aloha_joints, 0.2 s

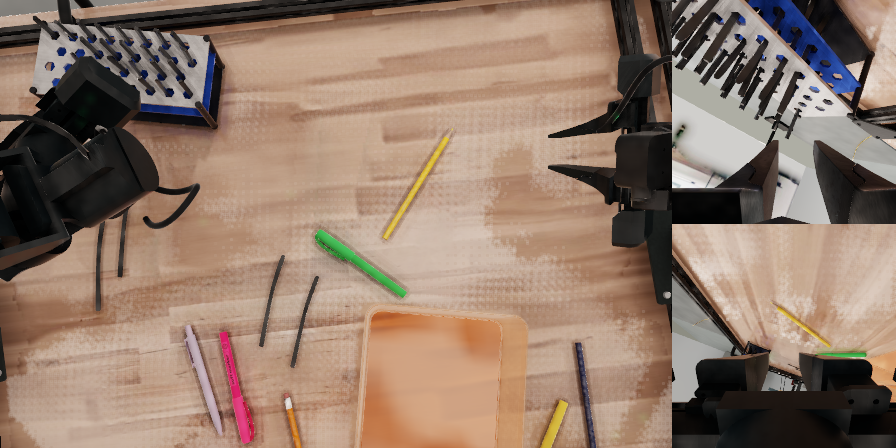R joints -52 34 17 -26 -27 -48, 124 -268 117, 24 75 -61, -94 3 -34, 30. L joints 27 83 52 -44 -51 79, 224 250 159, 79 12 -59, -43 81 -40, 20. Camera 5 -8 699, 11 -1 -99, -11 -99 0
[0.471, 1.448, 0.916, -0.762, -0.896, 1.384, 0.26, -0.904, 0.593, 0.294, -0.446, -0.474, -0.836, 0.37]

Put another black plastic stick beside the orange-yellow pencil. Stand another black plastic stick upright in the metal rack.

[0.372, 1.451, 0.860, -0.795, -0.910, 0.920, 0.28, -0.904, 0.593, 0.294, -0.446, -0.474, -0.836, 0.37]
